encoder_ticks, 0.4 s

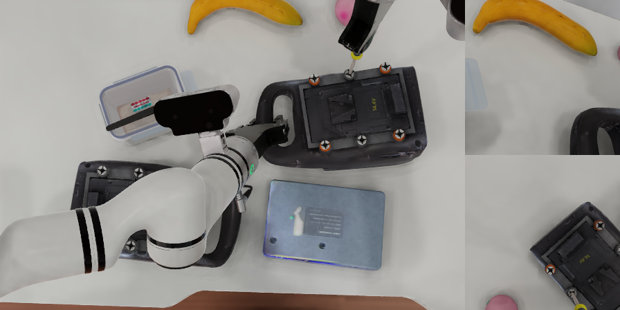R joints 88 102 -103 -32 -128 -96 -24, 449 -101 222, 8 -5 -100, -82 56 -10, 19. L joints -43 -111 153 77 -3 -49 255, 398 15 43, 58 -26 -77, 2 -94 34, 34. Camera 139 9 800, 27 7 -96, 2 -100 -7
3050,3207,871,1682,595,958,1777,19,1558,782,3790,2928,2008,1495,4947,34

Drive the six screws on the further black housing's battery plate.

3083,3201,907,1710,576,929,2065,0,1558,782,3790,2928,2008,1495,4947,0
